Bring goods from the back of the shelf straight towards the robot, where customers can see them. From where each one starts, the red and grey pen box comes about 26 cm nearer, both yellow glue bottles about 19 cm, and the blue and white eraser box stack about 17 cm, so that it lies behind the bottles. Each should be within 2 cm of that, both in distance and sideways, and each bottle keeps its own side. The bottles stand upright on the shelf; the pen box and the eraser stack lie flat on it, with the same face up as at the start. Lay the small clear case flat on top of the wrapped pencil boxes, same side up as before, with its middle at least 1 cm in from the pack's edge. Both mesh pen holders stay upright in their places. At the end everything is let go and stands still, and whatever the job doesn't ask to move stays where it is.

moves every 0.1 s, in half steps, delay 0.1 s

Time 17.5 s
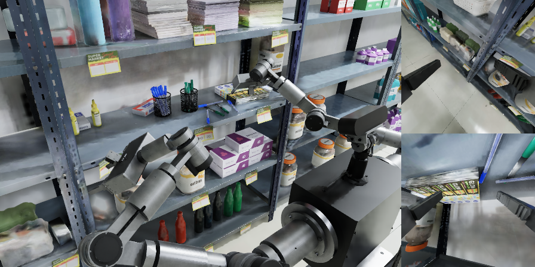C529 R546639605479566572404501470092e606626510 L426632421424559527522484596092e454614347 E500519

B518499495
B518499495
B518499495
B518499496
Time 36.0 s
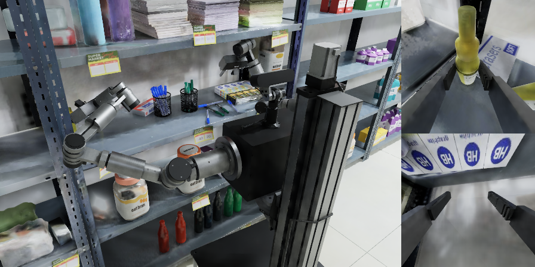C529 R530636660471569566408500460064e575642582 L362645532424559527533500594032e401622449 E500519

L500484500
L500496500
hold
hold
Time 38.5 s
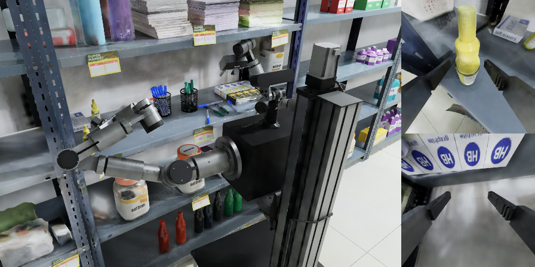C529 R530636660471569566408500460064e575642582 L390645493424559525531500595057e401625436 E500519

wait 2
L500456500
L500412500
L502398501
L500400500
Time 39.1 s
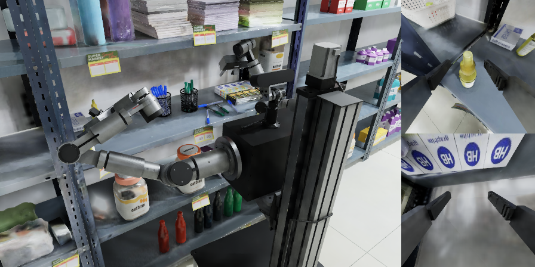C529 R530636660471569566408500460064e575642582 L390634493424560525531500595057e402620437 E500519

L500442500
L500486500
hold
hold
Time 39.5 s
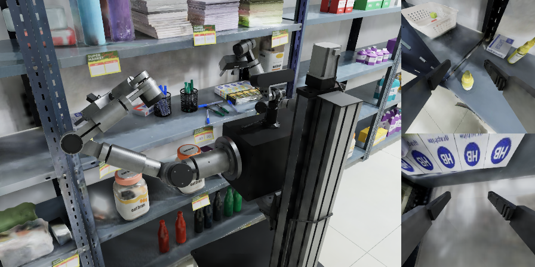C529 R530636660471569566408500460064e575642582 L390623494424559525532500595057e405613440 E500519

L503500515e503494506
L509502555499504497500e508480523
L514506601498508495500e514466542
L519514633498510495500e522456557
L519522646497510496500e529454568
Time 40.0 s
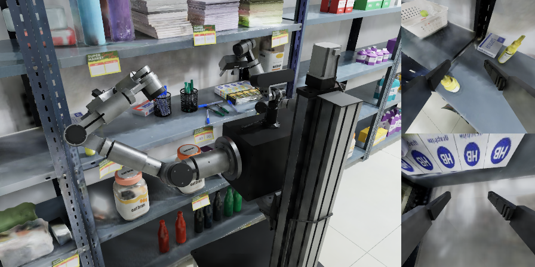C529 R530636660471569566408500460064e575642582 L393624509426562528535500594057e407609446 E500519

L515528649498508499500e534454573
L512530634500506500500e534462568
L506526603e530474555
L504516561499504502500e519486533
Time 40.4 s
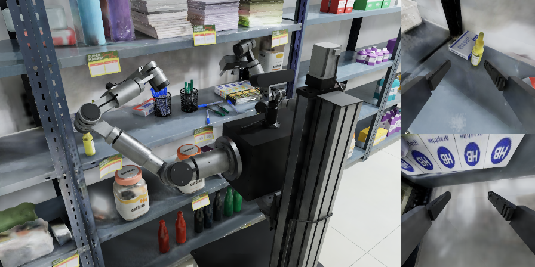C529 R530636660471569566408500460064e575642582 L395630539429563531540499592057e413600459 E500519

L502506522e508496511
L500500504
hold
hold
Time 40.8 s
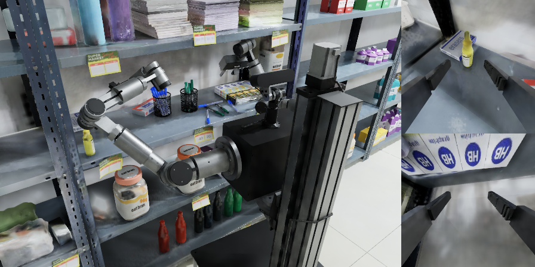C529 R530636660471569566408500460064e575642582 L396631544429562532541500591057e415599462 E500519

hold
L490508502500508500500
L482516504500516500500
L478518502501516498500
L478516504501516498500
L487510502500510500500
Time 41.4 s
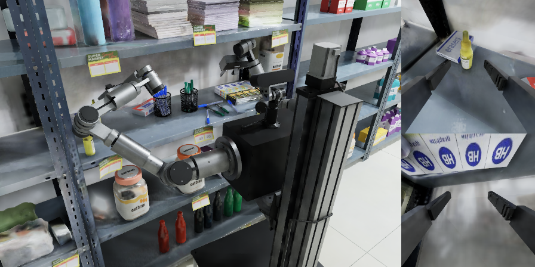C529 R531636660472569566408500460064e575642582 L392634545433562540551500586057e410604458 E500519

L487510502500510500500
L482516504501516498500
L478518504503516499500
L478516504502518501500
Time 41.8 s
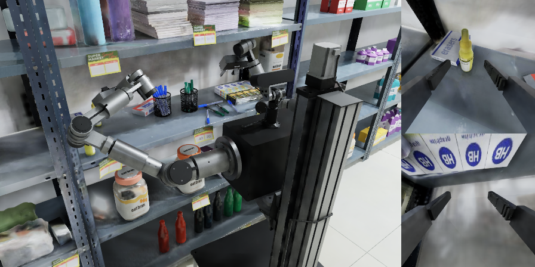C529 R531636660472569566408500460064e575642582 L389637546437562547560500580057e406610453 E500519

L487510500500510500500
L488510505
L487514511
L487516511
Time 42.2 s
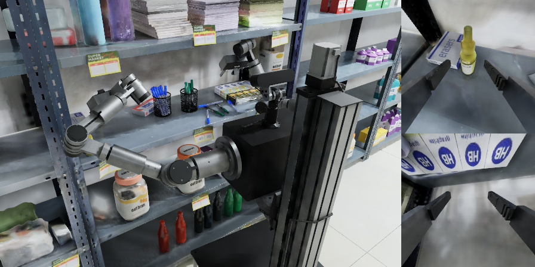C529 R530636660471569566408500460064e575642582 L386639547440562551565500576057e404615449 E500519

L487514511
L488512510
L491512509
L492510507
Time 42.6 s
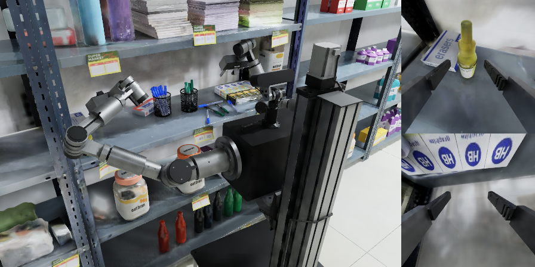C529 R530636660471569566408500460064e575642582 L383642550440562551565500576057e403616450 E500519

L492508507
L493508505
L493508505
L493506505
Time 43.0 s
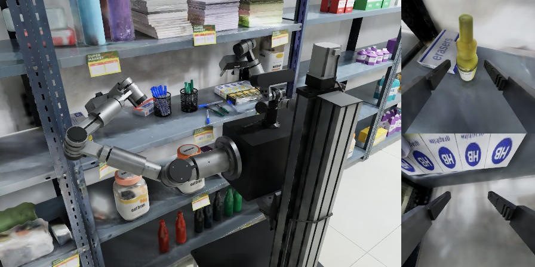C529 R530636660471569566408500460064e575642582 L382644551440562551565500576057e403617450 E500519

L495506504
L495506504
L495504504
hold
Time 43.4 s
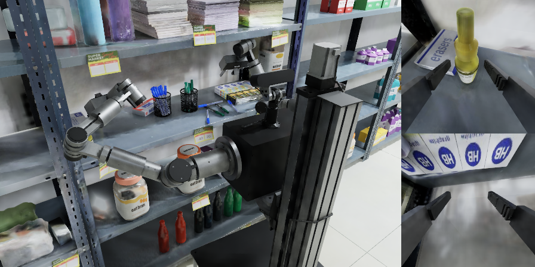C529 R530636660471569566408500460064e575642582 L380645552440562551565500576057e403617451 E500519

L500502500500500500467
L500502500500500500467
L500500500500500500478
L500500500500500500491
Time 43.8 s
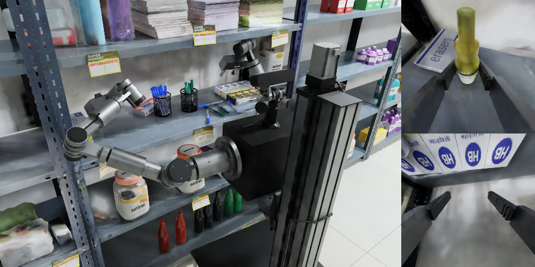C529 R530636660471569566408500460064e575642582 L380645552440562551564500576033e403618451 E500519

L500500500500500500493
L500500500500500500493
L500502500500500500493
L500488500
L500474500
L500482500
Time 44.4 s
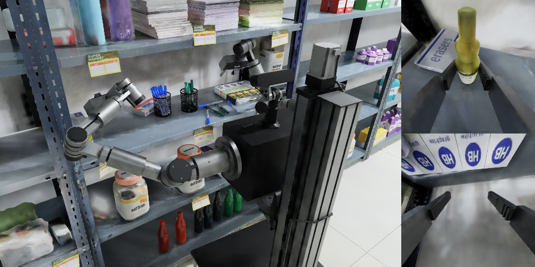C529 R530636660471569566408500460064e575642582 L380644552440562550564500576032e403617451 E500519

L500496500
hold
hold
L521498486500502496490e499502493
L571494452501504489490e497504476
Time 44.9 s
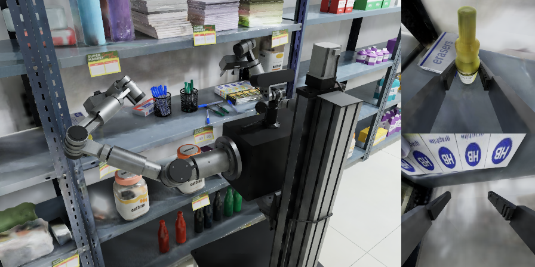C529 R530636660471569566408500460064e575642582 L381642551441563551565499576032e403616450 E500519

L616492406502506488504e496510457
L622496368501508494500e494516447
L594504353500504504500e494522447
L554510368498500512500e498520458
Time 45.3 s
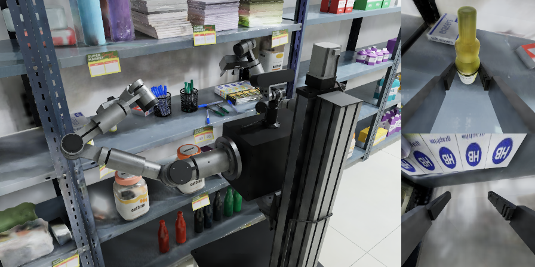C529 R531636660472569566408500460064e575642582 L404641529447565554568495573032e402619442 E500519

L520508416498498512500e498514474
L505504469e498506490
L501502494
hold
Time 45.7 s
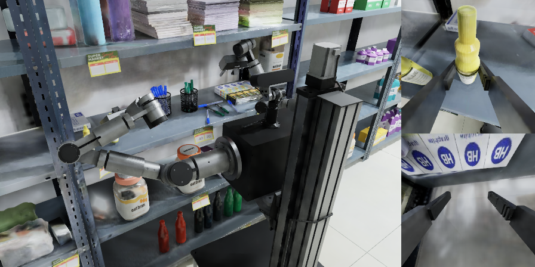C529 R530636660471569566408500460064e575642583 L409643514442562552567500574032e402621437 E500519

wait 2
L499510502
L499520502
L500514500501500498527
L500504500501500498527
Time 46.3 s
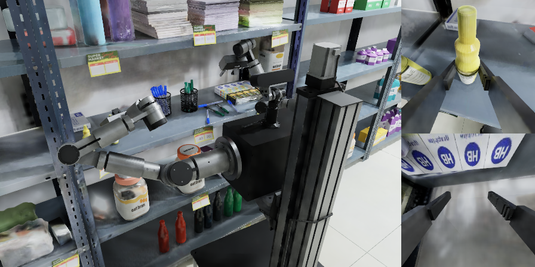C529 R530636660471569566408500460064e575642583 L408645514442562553567500574036e402622437 E500519

L500500500500500500517
hold
hold
hold
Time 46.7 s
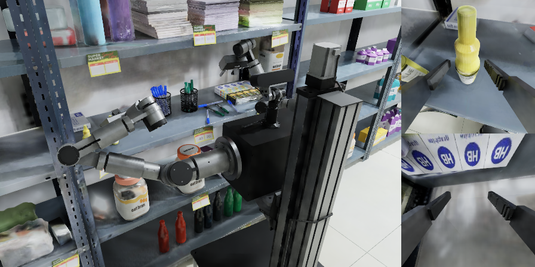C529 R530636660471569566408500460064e575642583 L408645514442562553567500574058e402622437 E500519

hold
L500456500
L500412500
L502398501
L502398501
L500444500
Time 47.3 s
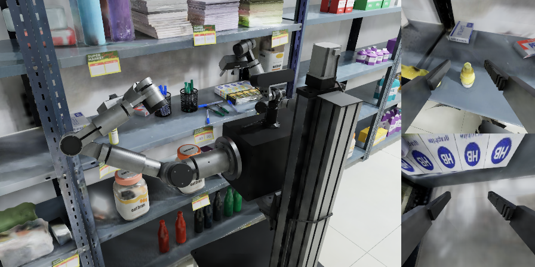C529 R530636660471569566408500460064e575642583 L408628514443563553567499574058e404614439 E500519

L502486501
hold
hold
L495500504e499504497
L486500522505500498500e496508495
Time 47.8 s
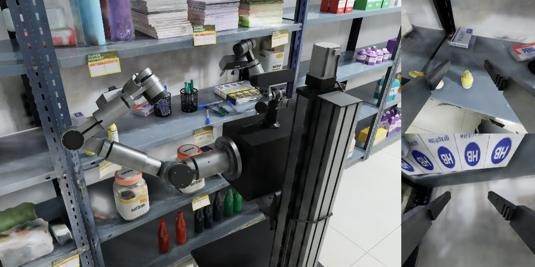C529 R530636660471569566408500460064e575642583 L408623514442562553567499574058e406611439 E500519

L470500543512498495500e494516494
L452502560514498496500e490520493
L434504573514498499500e491524491
L417506578517496502500e490528490
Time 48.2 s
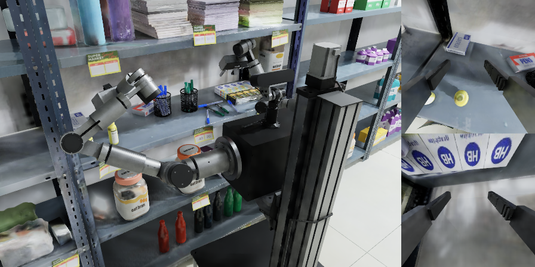C529 R530636660471569566408500460064e575642583 L400623525443559557567492574058e405614438 E500519

L403510575517498507500e489532487
L394518570513500509500e489534487
L394528563510500515500e490532488
L400536555507502517500e490532488
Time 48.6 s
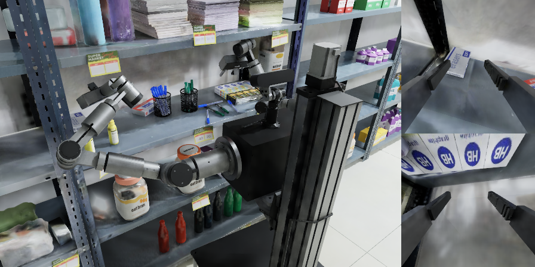C529 R530636660471569566408500460064e575642583 L379626541439548563566487574058e402621435 E500519

L413542544501506519500e492532489
L427548534498508517500e492530489
L445546527497508514500e494524490
L461538518496506512500e497518494
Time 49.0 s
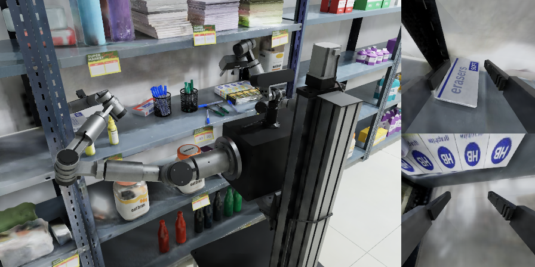C529 R530636660471569566408500460064e575642583 L361635550437540566571496570058e401627433 E500519

L479522509498504508500e497510496
L494508503e498504499
hold
hold
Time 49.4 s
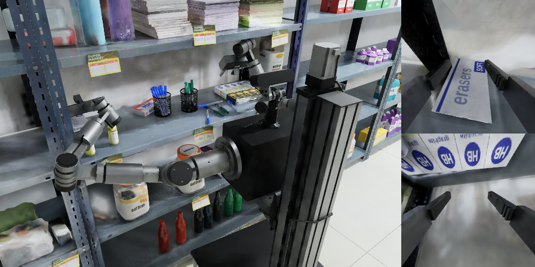C529 R530636660471569566408500460064e575642583 L357639552436538567573501569058e400629432 E500519

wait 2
L494504511496502495494
L488508518490504493494
L488508523490504493500
L488510523491504491500
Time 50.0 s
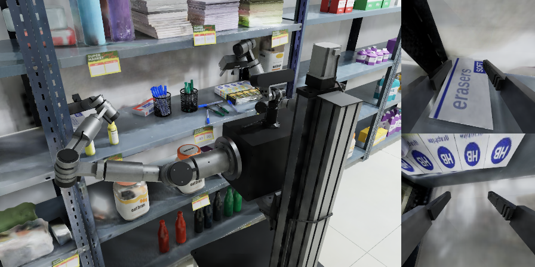C529 R530636660471569566408500460064e575642583 L355641554439543567574501567053e400626435 E500519

L489510521490504493500
L491508518492504494500
L491508518492504494500
L489510521490504493500
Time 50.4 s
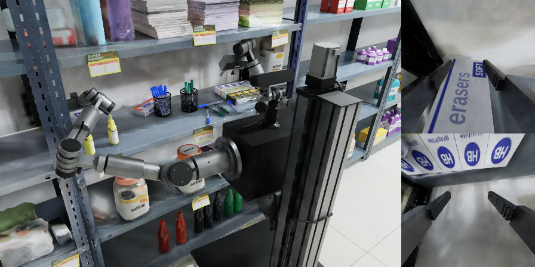C529 R530636660471569566408500460064e575642583 L353643559444551565576501565053e402620440 E500519

L488508523490504493500
L488510523491504491500
L488510523491504491500
L491510518492504494500
